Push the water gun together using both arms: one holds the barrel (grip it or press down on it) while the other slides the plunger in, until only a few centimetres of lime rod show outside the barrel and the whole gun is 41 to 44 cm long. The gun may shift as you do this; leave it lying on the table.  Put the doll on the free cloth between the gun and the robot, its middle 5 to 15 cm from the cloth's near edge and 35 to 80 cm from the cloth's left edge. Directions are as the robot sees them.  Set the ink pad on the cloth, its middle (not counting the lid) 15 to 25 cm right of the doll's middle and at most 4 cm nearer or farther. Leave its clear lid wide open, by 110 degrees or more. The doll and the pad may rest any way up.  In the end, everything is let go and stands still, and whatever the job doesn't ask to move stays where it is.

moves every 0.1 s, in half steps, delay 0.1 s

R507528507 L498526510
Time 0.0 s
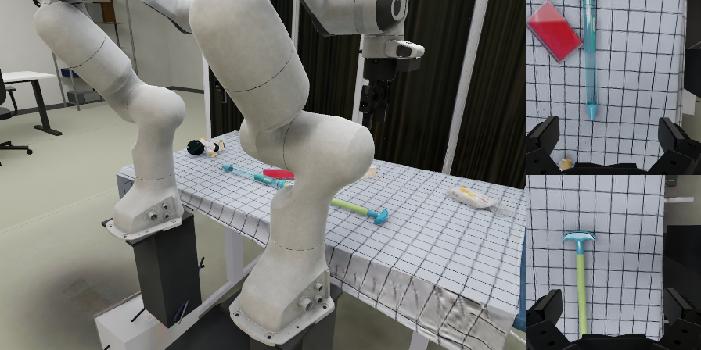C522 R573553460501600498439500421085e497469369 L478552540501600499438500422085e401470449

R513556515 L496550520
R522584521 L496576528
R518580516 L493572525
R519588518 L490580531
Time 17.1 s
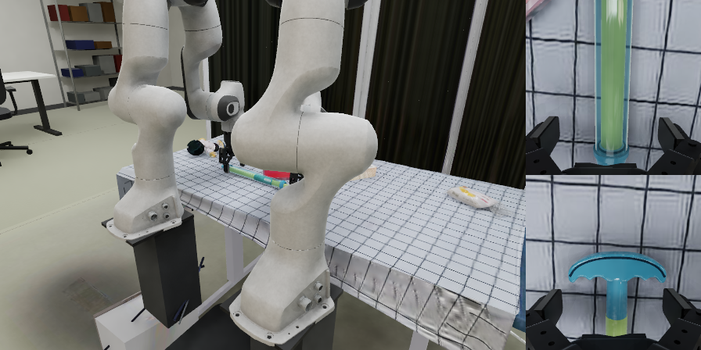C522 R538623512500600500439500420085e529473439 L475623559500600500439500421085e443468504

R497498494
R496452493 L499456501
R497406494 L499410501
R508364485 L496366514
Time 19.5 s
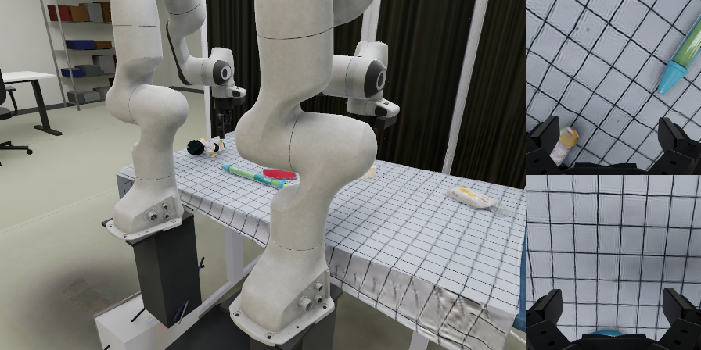C522 R571589479498600502437500422085e521461395 L464597588499600500487500401085e433464499

R570478431496492496500 L478504577499468499500
R558482442496492496500 L481504566499474499500
R561480439497492497500 L481504568499472499500
R561478437496492498500 L481506571497470497500
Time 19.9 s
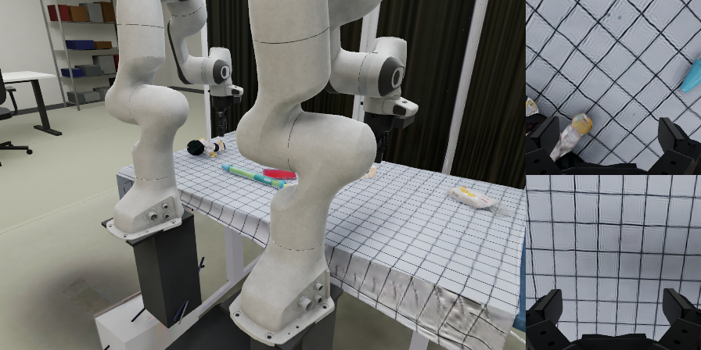C522 R580586472499600502438501422085e520461391 L461597596499600501501501400085e434466504

R569478430494492497500 L478504577497468497500
R558480442494494497500 L482504567497474497500
R563478441494494497500 L479504570499474499500
R566476438494494497500 L481506571499470499500
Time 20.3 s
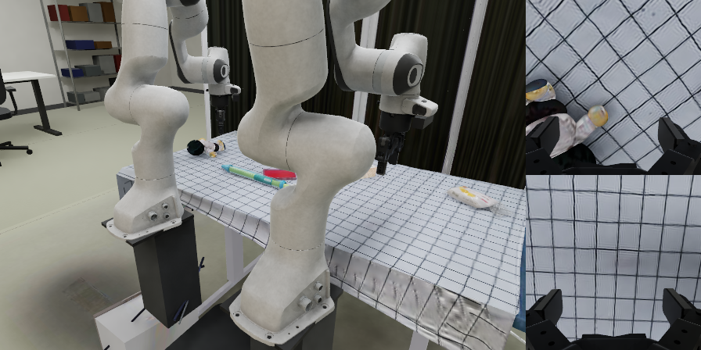C522 R588584463499600503438501422085e519461387 L458597604499600500515500401085e436468509

R574474433494492497500 L479504578499468499500
R565478444494492497500 L482504567499474499500
R568476441494492497500 L481504571499474499500
R570476440494492497500 L479504573499470496500
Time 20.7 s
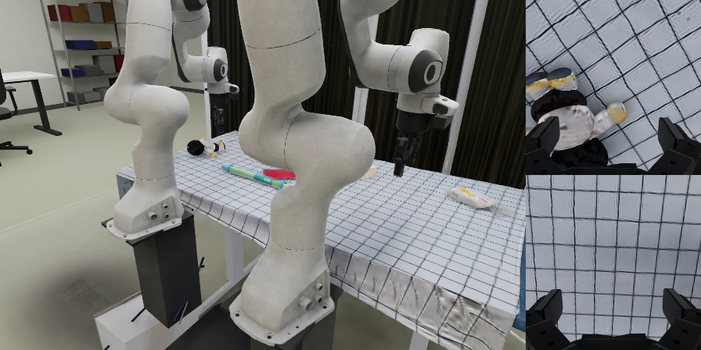C522 R596582456499600503438502421085e519462385 L455597612498600500528501404085e438471514

R576474432493494498500 L477504580499466496500
R564478442493494498500 L479504567499474496500
R568478438493494498500 L479504570499474499500
R571478436493492498500 L481504571499472499500
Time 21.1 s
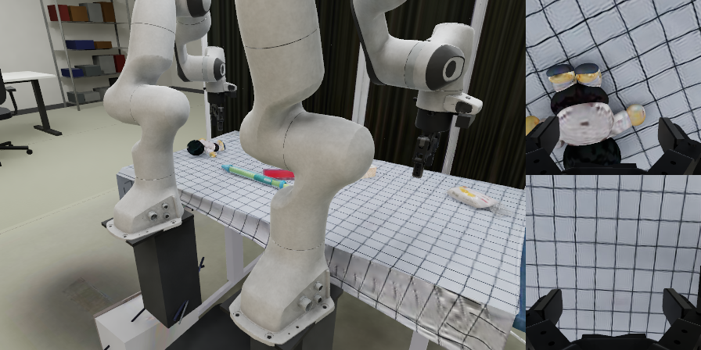C522 R604579448499600504438502421085e519462384 L452597620499600500542500409085e439474519

R579478429493492498500 L479504578500468497500
R568482441492494500500 L484504569500474497500
R573484437492494500500 L487504552500484497500
R576486435489494499500 L493504534499492496500
